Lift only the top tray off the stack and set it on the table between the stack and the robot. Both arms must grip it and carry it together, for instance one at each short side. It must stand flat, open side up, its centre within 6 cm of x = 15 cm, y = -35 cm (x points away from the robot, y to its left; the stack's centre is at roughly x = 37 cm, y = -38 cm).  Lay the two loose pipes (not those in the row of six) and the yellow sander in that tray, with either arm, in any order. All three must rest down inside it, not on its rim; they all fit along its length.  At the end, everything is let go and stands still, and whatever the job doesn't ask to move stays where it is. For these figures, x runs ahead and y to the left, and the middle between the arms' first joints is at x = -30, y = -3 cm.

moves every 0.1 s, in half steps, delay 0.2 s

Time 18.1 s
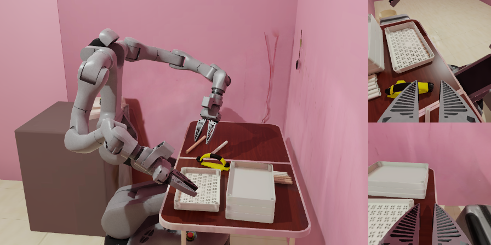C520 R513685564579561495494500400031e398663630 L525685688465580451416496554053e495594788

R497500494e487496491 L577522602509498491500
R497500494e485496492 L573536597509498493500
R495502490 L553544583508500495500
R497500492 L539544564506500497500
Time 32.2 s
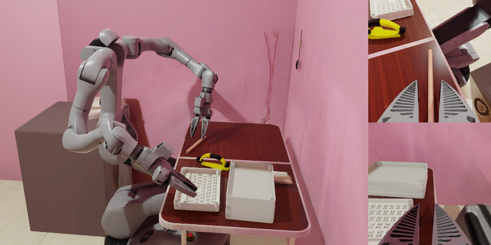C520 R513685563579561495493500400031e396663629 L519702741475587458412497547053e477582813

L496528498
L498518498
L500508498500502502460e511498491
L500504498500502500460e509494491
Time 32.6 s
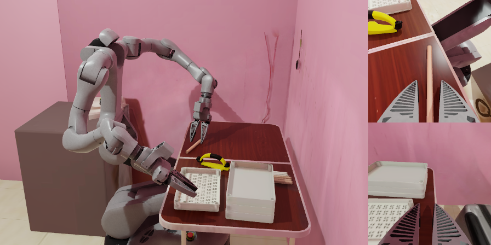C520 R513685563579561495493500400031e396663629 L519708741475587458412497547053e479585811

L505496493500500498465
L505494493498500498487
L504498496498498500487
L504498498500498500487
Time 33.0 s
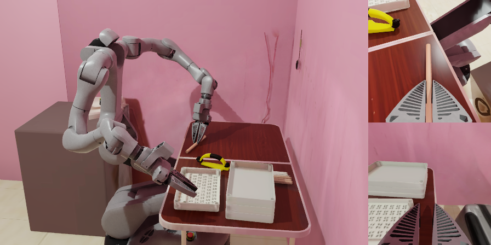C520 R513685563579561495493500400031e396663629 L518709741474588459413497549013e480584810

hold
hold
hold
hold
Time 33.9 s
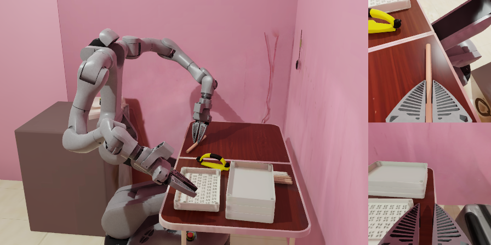C520 R513685563579561495493500400031e396663629 L518708740474588459412497548013e480584811

L501450492
L503434472
L503426455
L500430430
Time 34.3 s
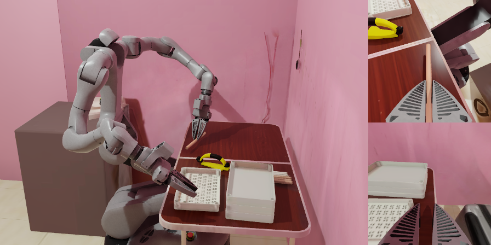C520 R513685563579561495493500400031e396663629 L518701738474587459412496548013e479581811

L499436412
L496450390
L495460376
L492474370
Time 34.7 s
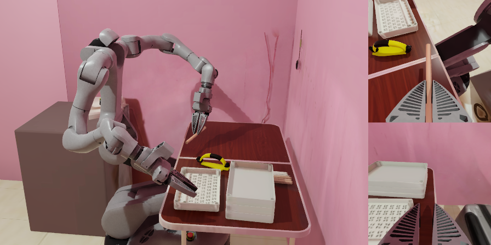C520 R513685563579561495493500400031e396663629 L517688723474587459412496547013e481575808

L490482368
L490494366e553518418
L488502367e551530410
L480512367
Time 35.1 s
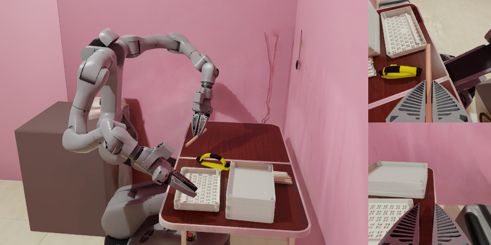C520 R513685563579561495493500400031e396663629 L517682697475587458412498547013e491573794

L479508365
L485506363
L485506363500498502490
L483514363498490502490e512542390
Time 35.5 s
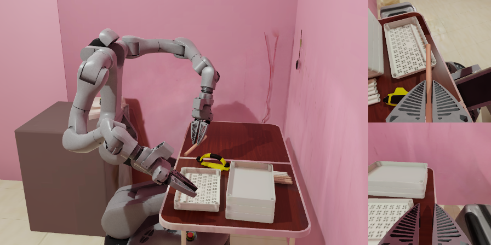C520 R513685563579561495493500400031e396663629 L516683671475588459412497547013e500578775

L483520363500484500490e502550391
L480536369502474502490
L480538369500468502490
L478550388500470504490
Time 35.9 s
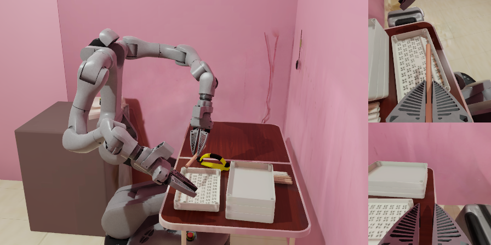C520 R513685563579561495493500400031e396663629 L515685644480587456408498538013e502584754

L477558402500472504490
L480564426500478502490
L478566444500486502490
L484560467500494502490
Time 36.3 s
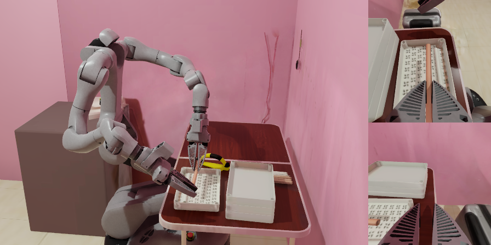C520 R513685563579561495493500400031e396663629 L513694623490587453402498518013e498594735

L492554481
L497540490
L495526492
L497514494
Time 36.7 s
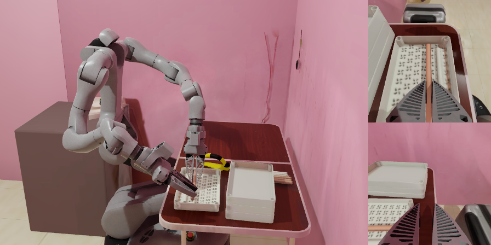C520 R513685563579561495493500400031e396663629 L511705618491588453401497513013e493600727

L498508496
L498504498
hold
hold
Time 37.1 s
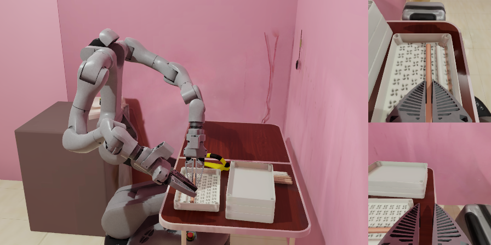C520 R513685563579561495493500400031e396663629 L511707617491588453401497513013e492602726

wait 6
L502500500500500500516
L502500500500500500516
L500492500500500500515
L500484500
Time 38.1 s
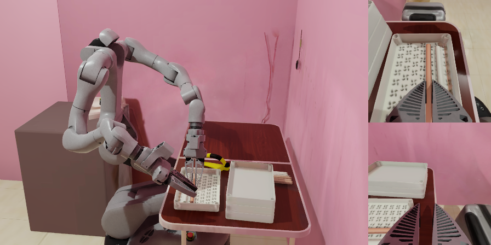C520 R513685563579561495493500400031e396663629 L511708617491587452401497513019e492602726

L502464504
L505448508500496502500
L512432519500490500511
L518428532500484500511
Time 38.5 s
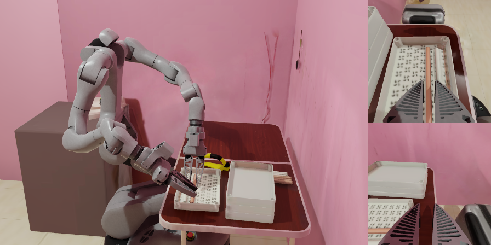C520 R513685563579561495493500400031e396663629 L510703617491587452401497514027e494601728

L523434550502474500523
L527446563502466502518
L525470580502460504523
L526486588502454504515e506540570
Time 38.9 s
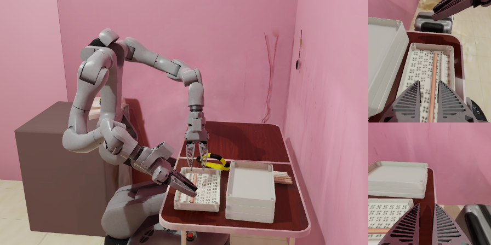C520 R513685563579561495493500400031e396663629 L515688622499586450400498499048e497600737

L540490594502450500512
L550490605502444500506e494550577
L551498617502438500500e491552585
L555500623500434500500e511480603
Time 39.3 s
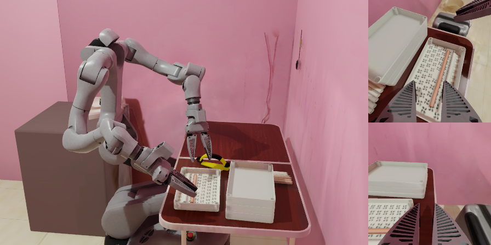C520 R513685563579561495493500400031e396663629 L519684634511586451404497474067e498606748

L558506630500430500500e524408606
L574500629502432498500e525360586
L580486610499438494500e518352552
L581478594497442492500e507366527
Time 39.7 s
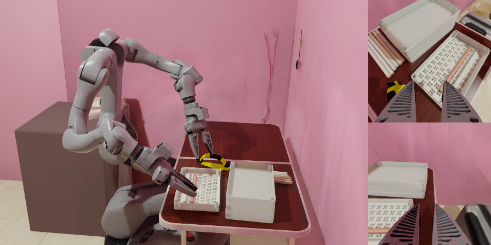C520 R513685563579561495493500400031e396663629 L523687652526587458419496441069e500602762

L565474565495456492500
L549480547497468494500
L528492533500478498500e499450490
L520490518498486498500e499460490
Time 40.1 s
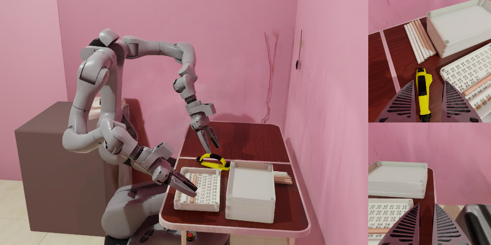C520 R513685563579561495493500400031e396663629 L534688668540586470444497417069e502581767

L510488501498494498500
L504492498
L500498498
hold
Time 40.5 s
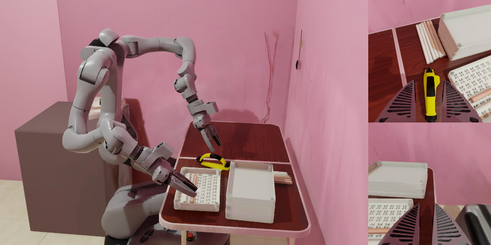C520 R513685563579561495493500400031e396663629 L537687672544586473452497412069e501576766

hold
L498504500
L498510500
L498524498
L496536496e501488472
L494542497e500484464
L505528489
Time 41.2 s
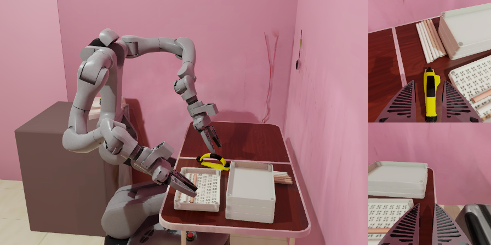C520 R513685563579561495493500400031e396663629 L535693673543586474452497412069e502576764

L505526491
L500528496
L498520498e499482472
L498512498e497470468
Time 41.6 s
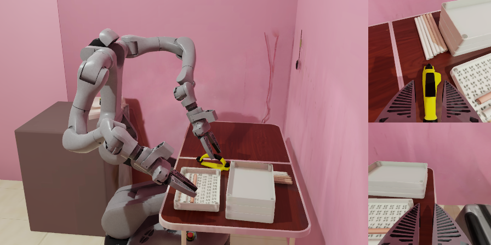C520 R513685563579561495493500400031e396663629 L536698672544586473452497412069e502575759

L507490491498502496460
L505492493500500498460
L500498496500500500460e496476478
L502498498500500500474e495472474
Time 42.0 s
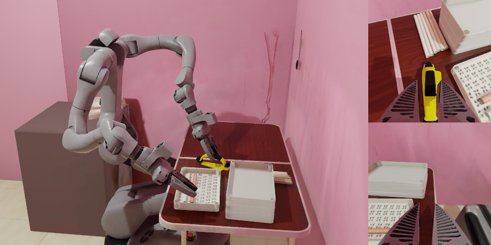C520 R513685563579561495493500400031e396663629 L536700672544586473452497412038e501573756

L502496498500502500475
L500498498500500500476
L500498498500500500476
hold
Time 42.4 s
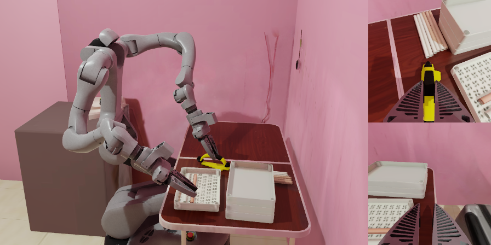C520 R513685563579561495493500400031e396663629 L536700672544586473452497412025e501570753

hold
L498494498
L498486498500502500490
L496472496500506500490
L494460497500510500490e490450499
L493454491500518500490e486440502
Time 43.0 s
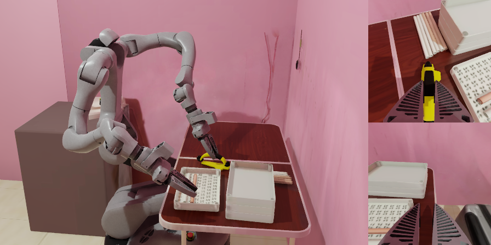C520 R513685563579561495493500400031e396663629 L536698671544586473451497413025e500568753

L494448485500524498490
L489458477500532498490
L487468475500538498490
L485478473502544500490
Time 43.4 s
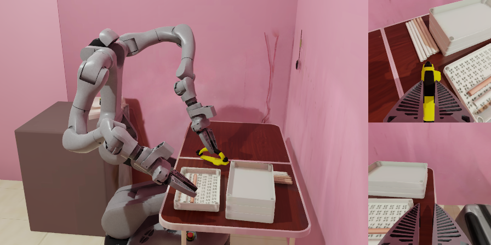C520 R513685563579561495493500400031e396663629 L534690669539586466440496420025e498559754

L487482471502546500490
L486486467502546500490e496492500
L486488461502546500490e500498496
L486494449500546500490
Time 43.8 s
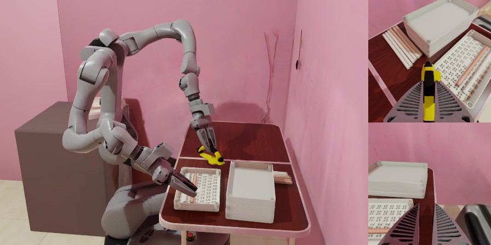C520 R513685563579561495493500400031e396663629 L530686663527585456418497443025e497554755

L485498439500546500490
L488498423502546500490
L489500413502546500490
L490506405502544500490e495542418
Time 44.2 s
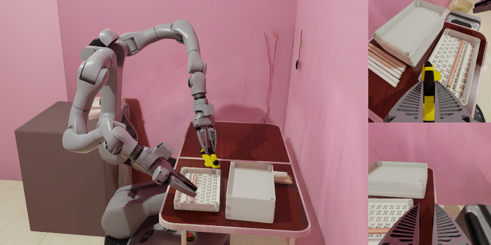C520 R513685563579561495493500400031e396663629 L529684653512585449404497473025e496555749

L489510401502542500490e491554413
L488526409502532502490
L486534409500526502490
L485542421500516502490
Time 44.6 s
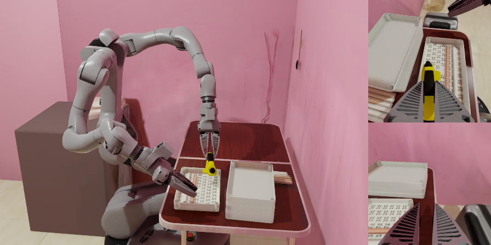C520 R513685563579561495493500400031e396663629 L529684634497586448400498503025e494562733

L487548433500510500490
L487550455e479566456
L489546469e487558475
L489540491
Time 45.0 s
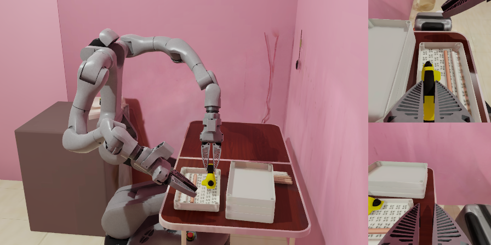C520 R513685563579561495493500400031e396663629 L529692621491586449401498513025e489575717

L492530499
L496516498
L498508500
L496504498
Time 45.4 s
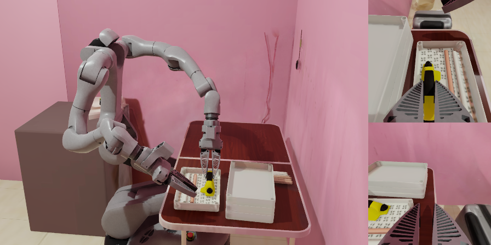C520 R513685563579561495493500400031e396663629 L528698618491586449401497513025e487582714

hold
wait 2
L500500500500500500530
L500500500500500500530
L500494502500500500527
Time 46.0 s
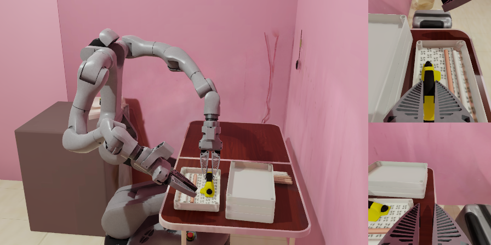C520 R513685563579561495493500400031e396663629 L527699618491586449401497513027e487583714

L500490504500500500506
L503474508
L503462512
L507450527e532462553
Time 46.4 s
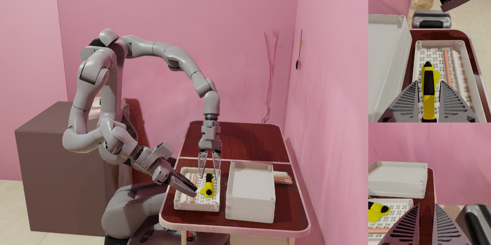C520 R513685563579561495493500400031e396663629 L527698618490586449401497514052e488581716

L508442539e538456568
L509446563
L508440572
L506440574
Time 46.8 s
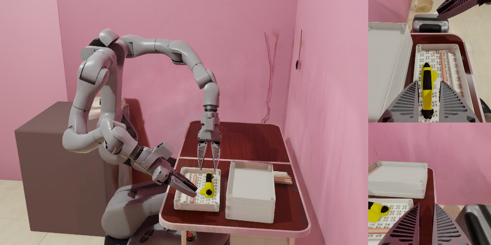C520 R513685563579561495493500400031e396663629 L526688623490585449401497514053e493574725

L508444574
L507456566
L506462554e509476563
L504474538e505488546
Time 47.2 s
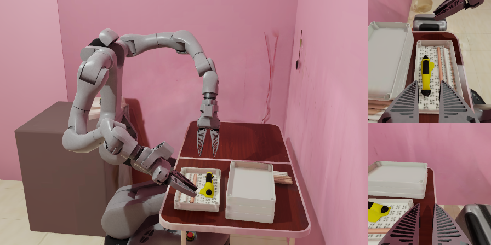C520 R513685563579561495493500400031e396663629 L526678636490586449401497514053e497564740

L505486528
L506494515
L505496508
L504498504
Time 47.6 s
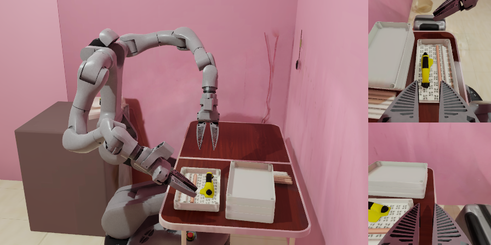C520 R513685563579561495493500400031e396663629 L526674643490585449401497514053e498561748

L504498504
L504498504
L504498504
L504498504
L502498502
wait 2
